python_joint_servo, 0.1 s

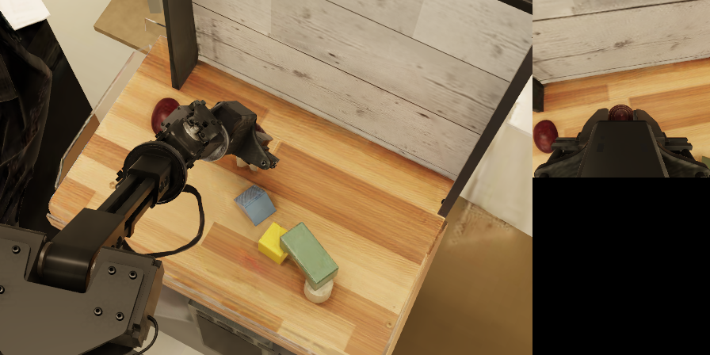R joints 15 6 42 -53 17 74, 323 49 73, 56 -11 -82, -18 -98 1, 25. Camera 6 -139 864, 33 17 -93, 47 -88 0
arm.servo_j([0.264, 0.100, 0.739, -0.931, 0.299, 1.287])
arm.gripper.move(0.025)

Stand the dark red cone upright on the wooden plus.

arm.servo_j([0.272, 0.109, 0.755, -0.968, 0.289, 1.332])
arm.gripper.move(0.014)
